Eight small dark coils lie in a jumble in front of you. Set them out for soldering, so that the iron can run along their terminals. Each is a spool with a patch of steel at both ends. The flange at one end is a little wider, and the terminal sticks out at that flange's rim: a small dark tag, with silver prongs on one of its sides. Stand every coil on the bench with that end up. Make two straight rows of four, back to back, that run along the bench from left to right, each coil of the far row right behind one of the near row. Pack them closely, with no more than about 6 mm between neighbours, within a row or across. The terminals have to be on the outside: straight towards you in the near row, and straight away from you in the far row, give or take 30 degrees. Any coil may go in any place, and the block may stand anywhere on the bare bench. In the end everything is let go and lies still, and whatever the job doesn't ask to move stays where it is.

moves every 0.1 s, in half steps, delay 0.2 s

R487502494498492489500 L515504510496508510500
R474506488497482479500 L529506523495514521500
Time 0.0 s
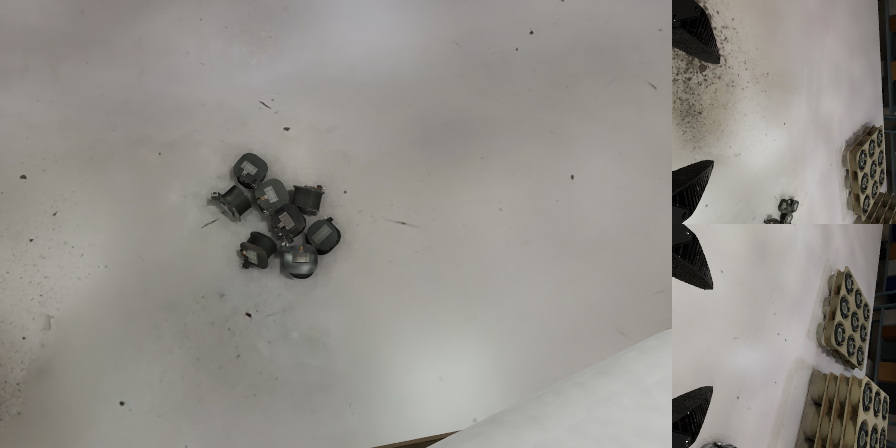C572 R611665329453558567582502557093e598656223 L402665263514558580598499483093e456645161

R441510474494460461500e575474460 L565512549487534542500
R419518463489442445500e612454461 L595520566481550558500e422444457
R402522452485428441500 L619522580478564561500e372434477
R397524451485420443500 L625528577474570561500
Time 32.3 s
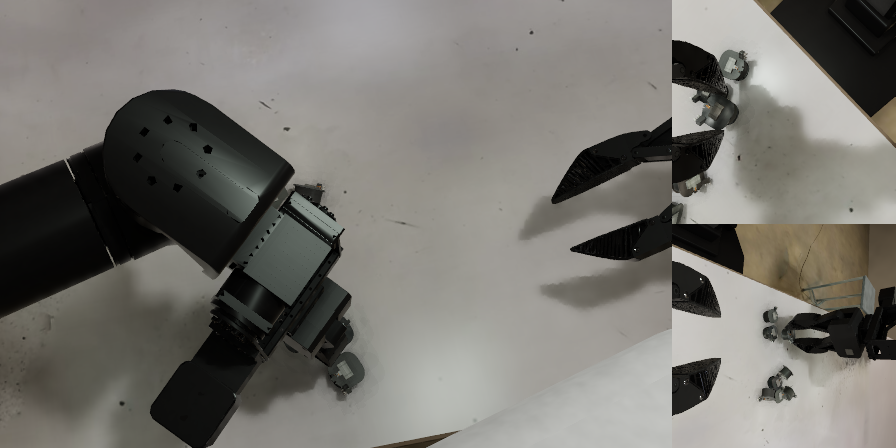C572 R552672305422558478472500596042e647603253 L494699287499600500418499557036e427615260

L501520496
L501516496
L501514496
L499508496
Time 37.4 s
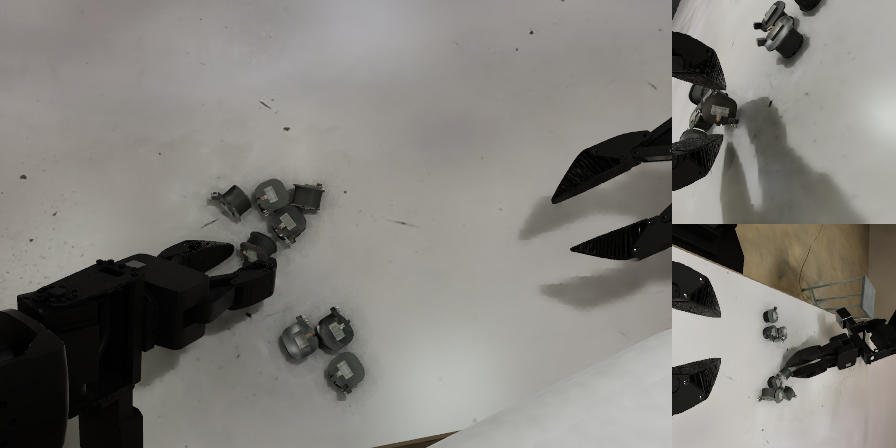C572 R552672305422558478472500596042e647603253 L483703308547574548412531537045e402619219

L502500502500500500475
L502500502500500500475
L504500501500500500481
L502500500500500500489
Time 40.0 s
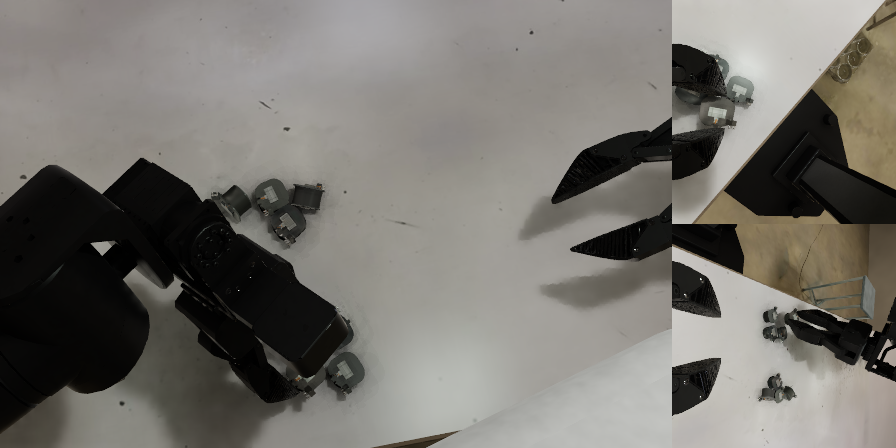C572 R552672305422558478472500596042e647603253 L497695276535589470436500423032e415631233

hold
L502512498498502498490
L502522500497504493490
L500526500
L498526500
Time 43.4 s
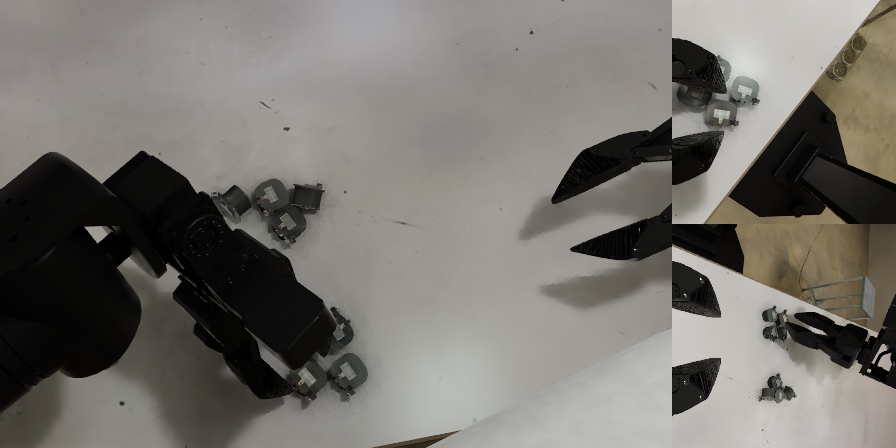C572 R552672305422558478472500596042e647603253 L496695278536588469432502427038e416629237

L492500614545562519506
L487504628548572526506e555460598
L488502622540568529505e561452597
L489500608531562531500
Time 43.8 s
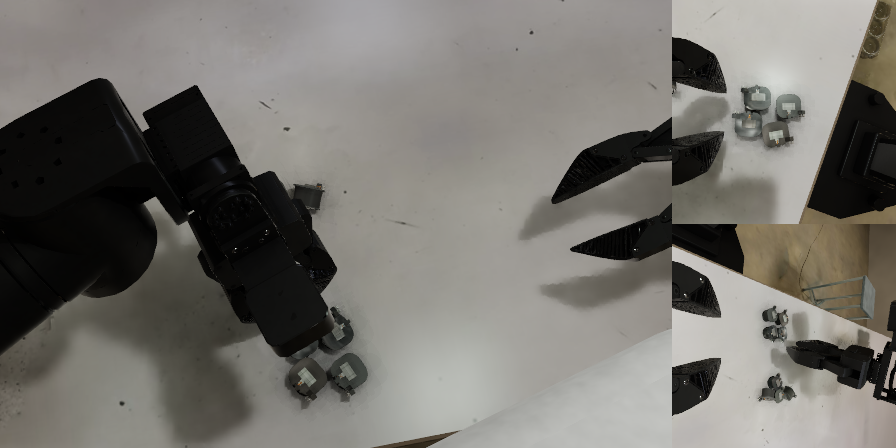C572 R552672305422558478472500596042e647603253 L493695300513599489407508465042e423624249

L495500570519538521500
L501500535507516509500
L498502512502506502500
L499500504
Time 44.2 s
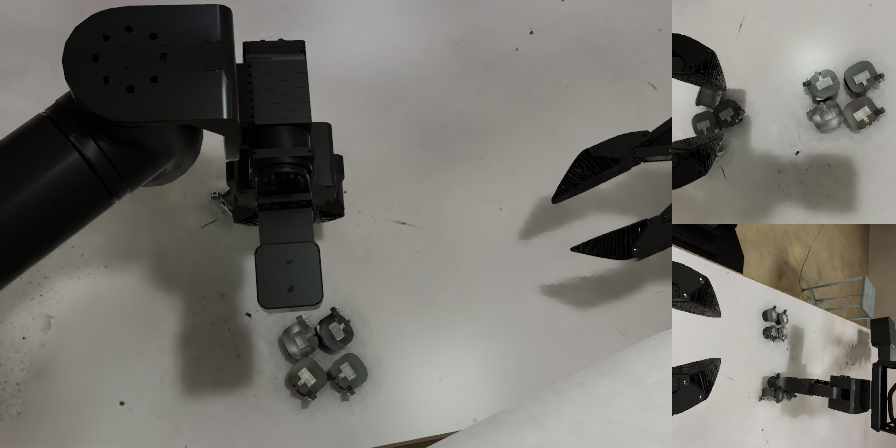C572 R552672305422558478472500596042e647603253 L492695315497600502400497493043e431618262

hold
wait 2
L500510502
L498520502
L498530498502500498500
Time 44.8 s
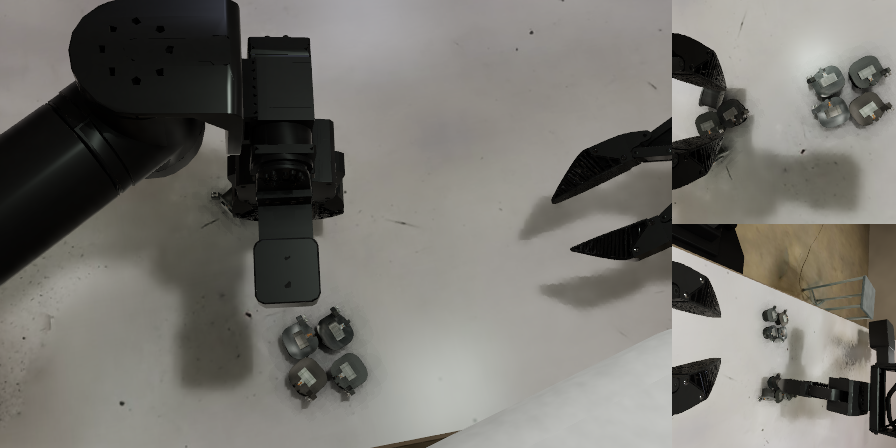C572 R552672305422558478472500596042e647603253 L492696316497600503400497495043e432618262

L501536496
L499530494
L499522496
L505516497
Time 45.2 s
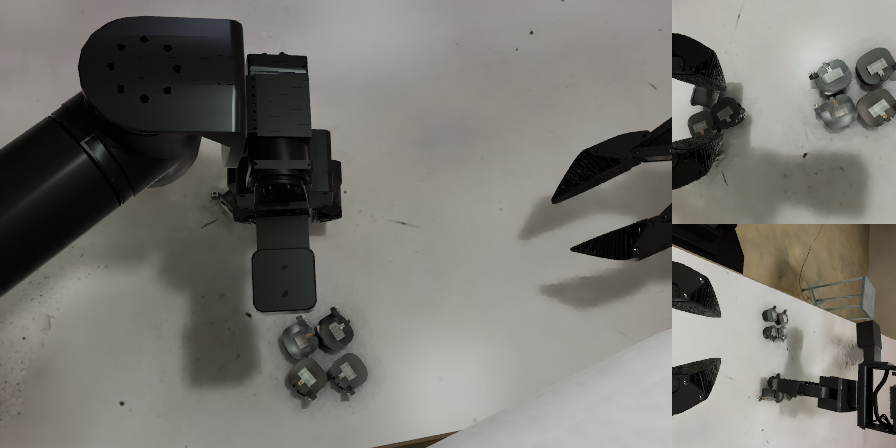C572 R552672305422558478472500596042e647603253 L491701316497600504400497495043e433619262

L502516498
L502510498
L501506496
L503504496500500500481
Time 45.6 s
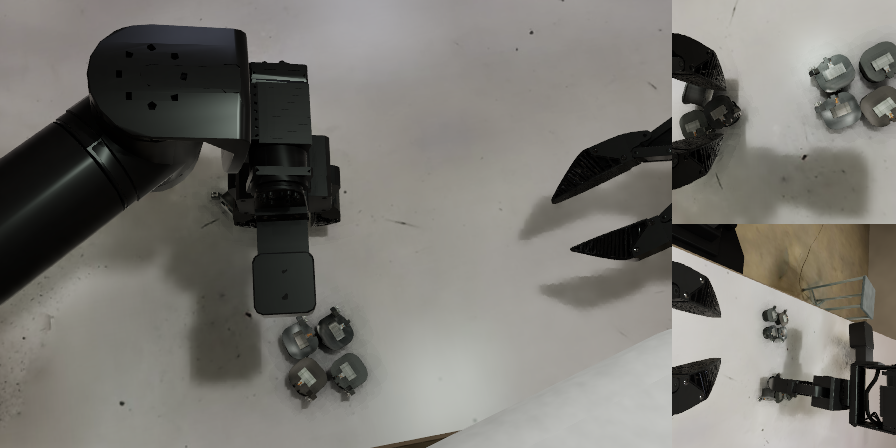C572 R552672305422558478472500596042e647603253 L491704316497600504400497495043e433620262

L503504496500500500481
L503502496498500500485
L503502496498500500489
L502502498500500500489
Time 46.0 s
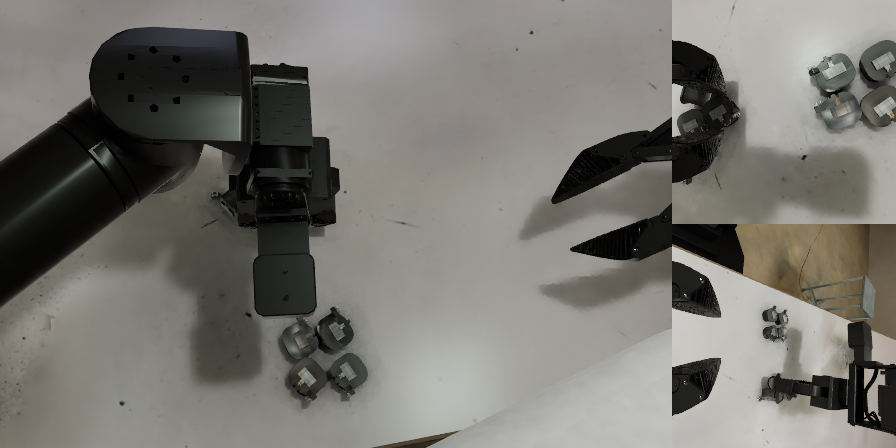C572 R552672305422558478472500596042e647603253 L491704316497600504400497495035e433620262

L500502498500500500489
hold
hold
hold
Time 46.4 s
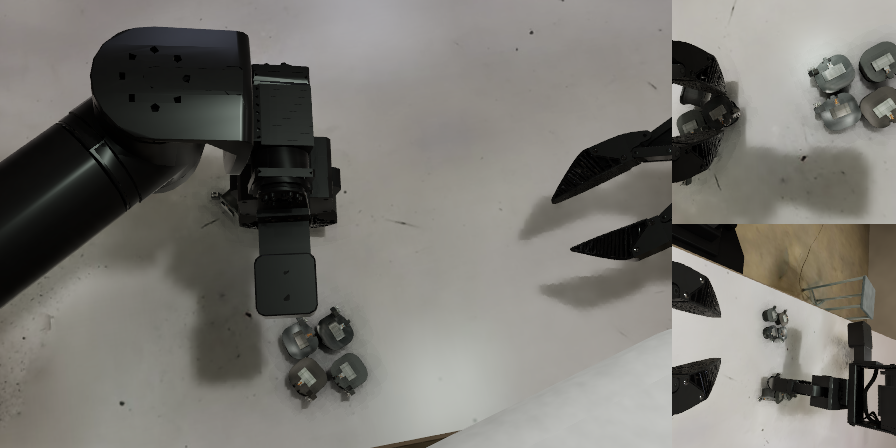C572 R552672305422558478472500596042e647603253 L491704316497600504400497495035e433620262

L500486498
L500470498
L507448497
L513432496
L544452467500504498490
L568478440498506498490
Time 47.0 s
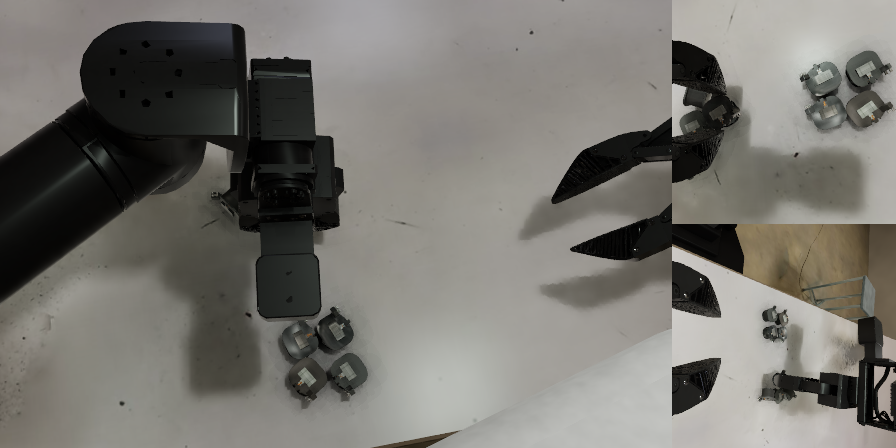C572 R552672305422558478472500596042e647603253 L493696313497600503400497495035e433620261

L591494413497510495490
L599496402495510495490
L598498404494510497490e532518505
L596500408496510497490e539512510
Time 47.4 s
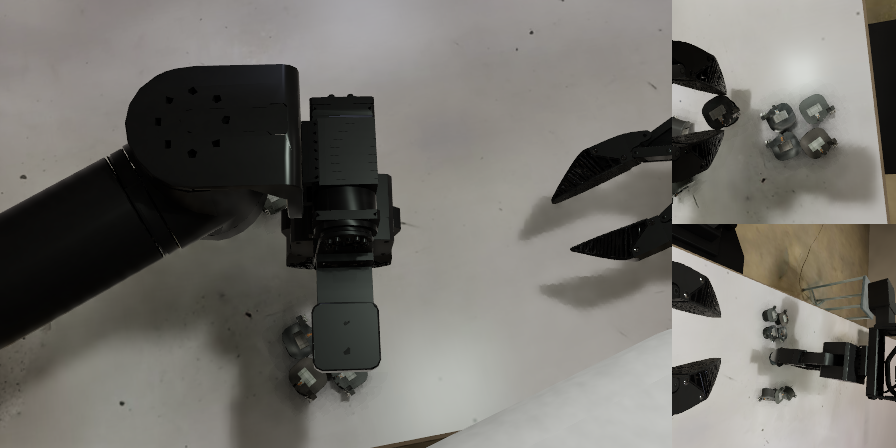C572 R552672305422558478472500596042e647603253 L506694300498600501400498498035e434623260

L570504432498508498490
L548510455498506498490
L519508481
L507500495e501488508
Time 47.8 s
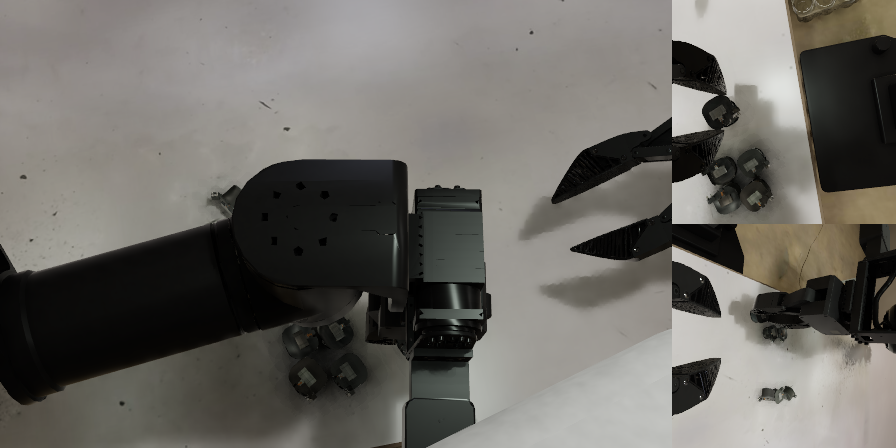C572 R552672305422558478472500596042e647603253 L523696283501600497400501504035e441626261

L499496504e496486510
L497494508
L499496508
L499496508
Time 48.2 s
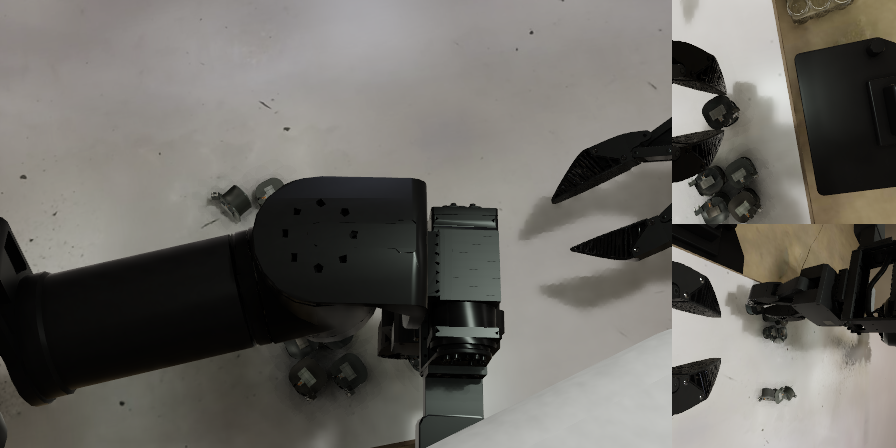C572 R552672305422558478472500596042e647603253 L524696282501600497400501505035e442626262

L499496506
L499498504
hold
hold
